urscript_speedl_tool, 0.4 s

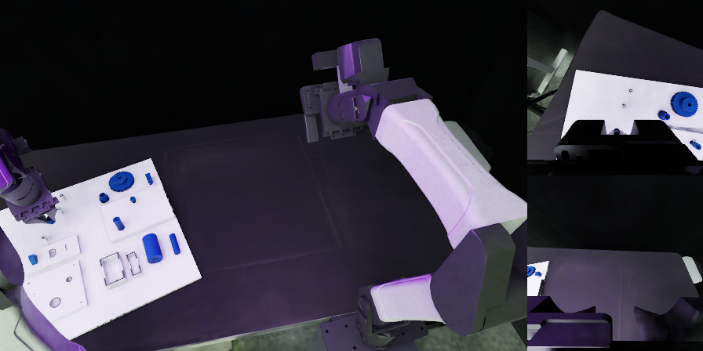R 130 497 517, -19 67 71, 97 1 25, 73. L -472 658 410, -26 90 36, 81 1 59, 9. Camera 719, 0 78 63, 100 0 0

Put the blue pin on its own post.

speedl(in_tool([0.000, 0.000, 0.000, 0.00, 0.00, 0.00]), a=5) # right
rq_move(3) # right
speedl(in_tool([-0.003, -0.044, 0.016, 0.00, 0.00, -0.02]), a=5) # left
rq_move(255) # left
